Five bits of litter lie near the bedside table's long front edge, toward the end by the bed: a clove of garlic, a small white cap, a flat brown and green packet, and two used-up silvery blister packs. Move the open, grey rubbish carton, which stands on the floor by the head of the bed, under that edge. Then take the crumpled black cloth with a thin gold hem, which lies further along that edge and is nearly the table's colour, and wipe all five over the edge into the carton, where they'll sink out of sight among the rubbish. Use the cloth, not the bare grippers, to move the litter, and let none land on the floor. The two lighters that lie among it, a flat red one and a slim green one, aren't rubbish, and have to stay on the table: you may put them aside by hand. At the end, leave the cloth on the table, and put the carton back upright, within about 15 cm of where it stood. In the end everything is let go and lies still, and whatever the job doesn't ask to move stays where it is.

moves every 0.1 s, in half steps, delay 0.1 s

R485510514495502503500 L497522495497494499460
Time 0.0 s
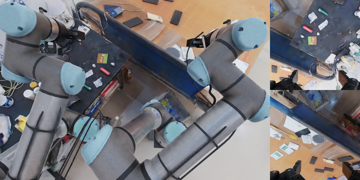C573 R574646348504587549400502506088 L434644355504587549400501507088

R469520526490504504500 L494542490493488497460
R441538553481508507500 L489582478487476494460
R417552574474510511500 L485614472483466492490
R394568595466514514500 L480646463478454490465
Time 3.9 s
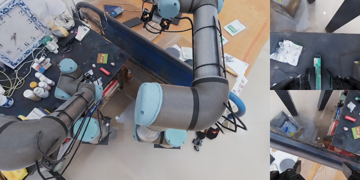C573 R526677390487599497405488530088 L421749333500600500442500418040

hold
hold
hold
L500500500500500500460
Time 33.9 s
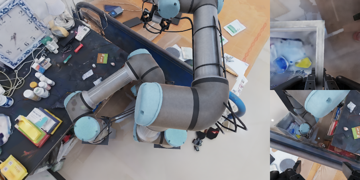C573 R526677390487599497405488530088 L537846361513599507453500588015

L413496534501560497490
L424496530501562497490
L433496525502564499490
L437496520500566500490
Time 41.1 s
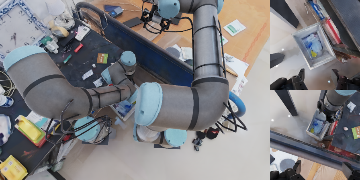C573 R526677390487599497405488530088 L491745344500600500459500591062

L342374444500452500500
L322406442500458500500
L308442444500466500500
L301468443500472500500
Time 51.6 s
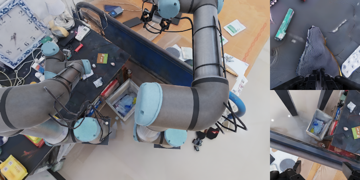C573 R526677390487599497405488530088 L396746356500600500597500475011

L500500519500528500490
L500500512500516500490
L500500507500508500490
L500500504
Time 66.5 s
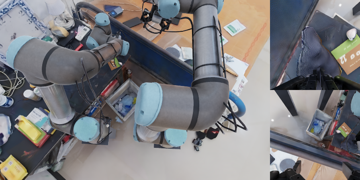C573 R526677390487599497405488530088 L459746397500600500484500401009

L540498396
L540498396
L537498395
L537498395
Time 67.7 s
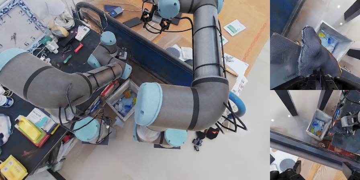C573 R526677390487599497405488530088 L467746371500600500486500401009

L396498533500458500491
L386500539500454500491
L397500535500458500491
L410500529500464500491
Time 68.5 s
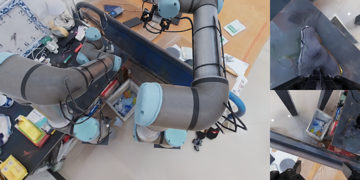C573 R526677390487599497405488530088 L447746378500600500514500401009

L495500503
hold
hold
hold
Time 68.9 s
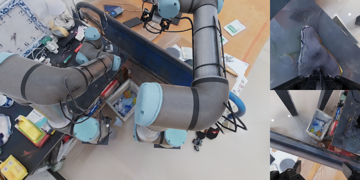C573 R526677390487599497405488530088 L446746378500600500515500401009

hold
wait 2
L502500499500500500540
L502500499500500500540
L502500499500500500540
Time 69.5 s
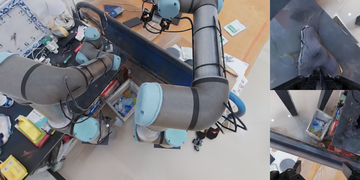C573 R526677390487599497405488530088 L446746378500600500515500401009

L502500499500500500540
L502500499500500500540
L500500500500500500529
L500500500500500500515
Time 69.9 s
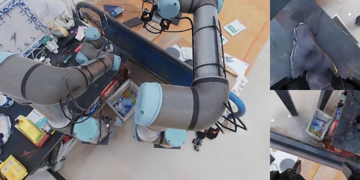C573 R526677390487599497405488530088 L446746378500600500515500401048

L499500498500500500512
hold
hold
hold
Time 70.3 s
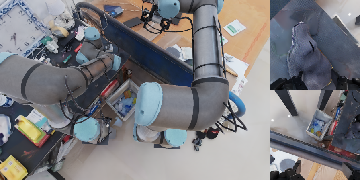C573 R526677390487599497405488530088 L446746378500600500515500401062

hold
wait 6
L501484502
L501468502
L500442500
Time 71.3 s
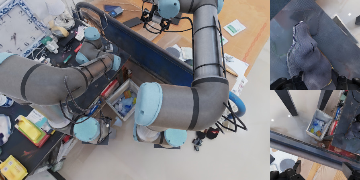C573 R526677390487599497405488530088 L446745378500600500515500401062

L501420502
L500420500
L500424500
L500446500
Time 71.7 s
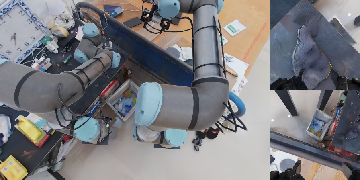C573 R526677390487599497405488530088 L446736378500600500515500401062

L500466500
L500480500
L500490500
L500494500
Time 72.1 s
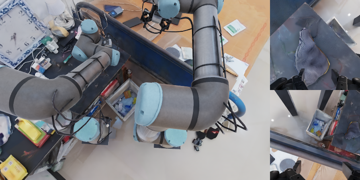C573 R526677390487599497405488530088 L446733378500600500515500401062

hold
hold
hold
hold
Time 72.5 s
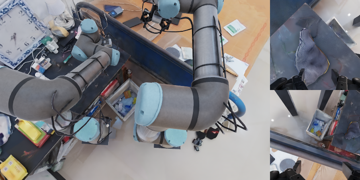C573 R526677390487599497405488530088 L446732378500600500515500401062

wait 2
L519502493498492501500
L540502485498482501500
L582502466496464500500
L617502450494450501500
L656504433494432501500
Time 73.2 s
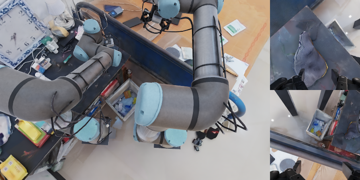C573 R526677390487599497405488530088 L452732376500600500525500403062

L683504419492420502500
L700504413492412502500
L708506408492406502500
L710522407492400502500
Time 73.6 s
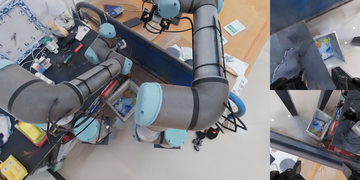C573 R526677390487599497405488530088 L475732367500600497555497417062

L707536409490396504500
L688574416490394504500
L670606425490392504500
L633648442490392504500
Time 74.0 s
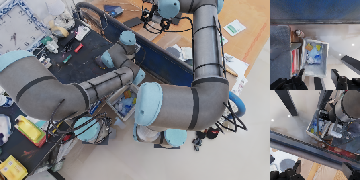C573 R526677390487599497405488530088 L499737357501600493585496448062

L604680455490394504500
L567706471490398504500
L541722482490402504500
L523732491490408504500
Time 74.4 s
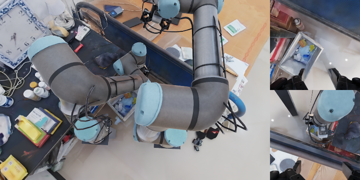C573 R526677390487599497405488530088 L510756353503600491599496485062

L510736496492410502500
L503738505492414502500
L497736511492416502500
L493732523494422501500
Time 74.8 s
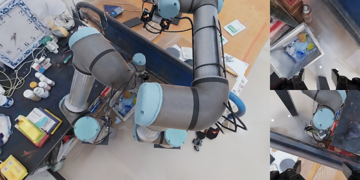C573 R526677390487599497405488530088 L513787353506599489596497527062

L490730534494426501500
L484724550494434501500
L479720562494438501500
L475702574494448501500
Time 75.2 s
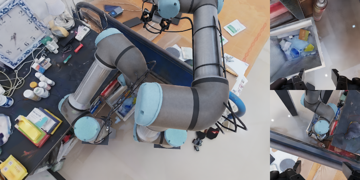C573 R526677390487599497405488530088 L512814358509599489584499555062

L472688580496454500500
L474652572496466500500
L476620561498474501500
L483580541498484501500
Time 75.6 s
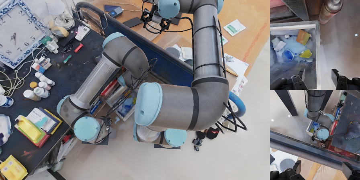C573 R526677390487599497405488530088 L509835368511599489573500569062

L489548523500490500500
L493526511
L495514503
L497508499
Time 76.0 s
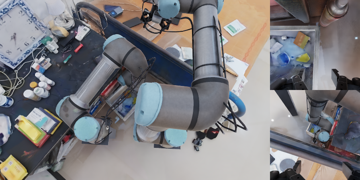C573 R526677390487599497405488530088 L508840371511599489570500571062

L497506499
L498504497
hold
hold
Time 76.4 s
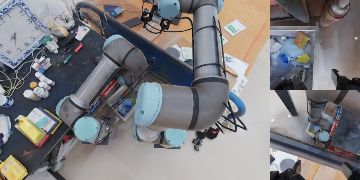C573 R526677390487599497405488530088 L508841371511599490570500572062

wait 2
L500518500
L500536500
L501560502
L503578501
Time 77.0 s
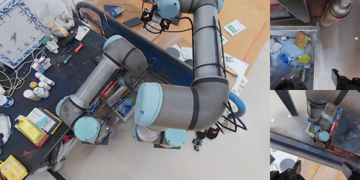C573 R526677390487599497405488530088 L508844370511599489569500572062

L501580502
L501576502
L501554502
L501536502
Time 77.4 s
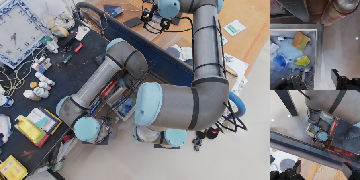C573 R526677390487599497405488530088 L508853370511599489569500572062

L501520502
L503510501
L503504501
hold
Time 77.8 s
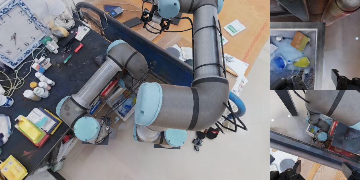C573 R526677390487599497405488530088 L507856370511599489569500572062

hold
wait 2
L501498502500500500460
L500498500498500501460
L498500501498500501460
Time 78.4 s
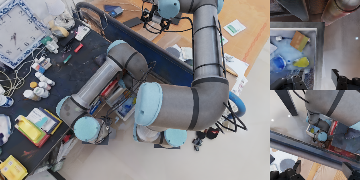C573 R526677390487599497405488530088 L508856370511599489570500572062

L498500501
L501498502500500500460
L501498502500500500465
L501498502502500499478
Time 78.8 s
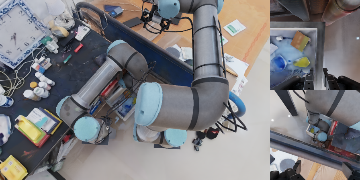C573 R526677390487599497405488530088 L508856370511599489570501572022

L501498502502500499478
L501498502502500499485
L501498502500500500485
L501500502500500500485
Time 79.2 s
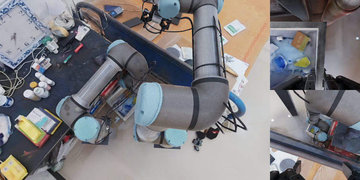C573 R526677390487599497405488530088 L508856370511599489570500572015

hold
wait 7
L499482498
L499464498
L499448498
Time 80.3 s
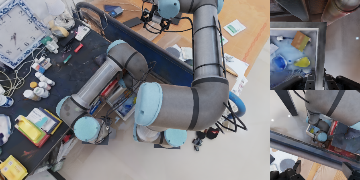C573 R526677390487599497405488530088 L508855370511599489570500572015

L500438500
L499450498
L499466498
L499480498
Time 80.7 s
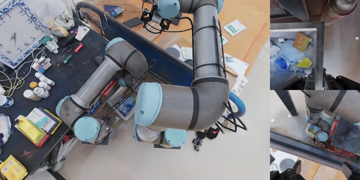C573 R526677390487599497405488530088 L508848371511599489570500572015

L499490498
L500494500
hold
hold
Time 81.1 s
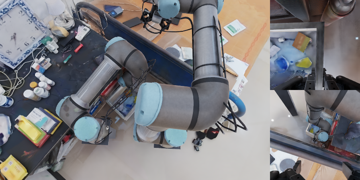C573 R526677390487599497405488530088 L508847370511599489570500572015

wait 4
L503500498500490500490
L509498495500478500490
L516496492500462500490
L523496491500448500490
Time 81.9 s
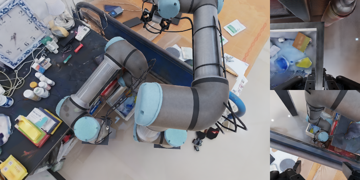C573 R526677390487599497405488530088 L508847370511599490566500576015

L529496489500438500490
L530498488500430500490
L530500488500426500490
L531502486500426500490
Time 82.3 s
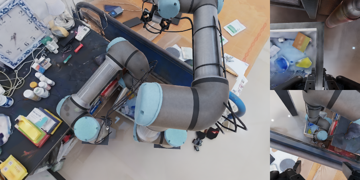C573 R526677390487599497405488530088 L512846369514599493543500590015

L533502485500426500490
L535504484500426500490
L538504482500426500490
L541504479500426500490
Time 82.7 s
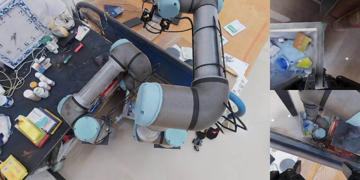C573 R526677390487599497405488530088 L516846368515599498513500599015

L546504476500428500490
L552502473500430500490
L557502467500432500490
L564502463500432500490
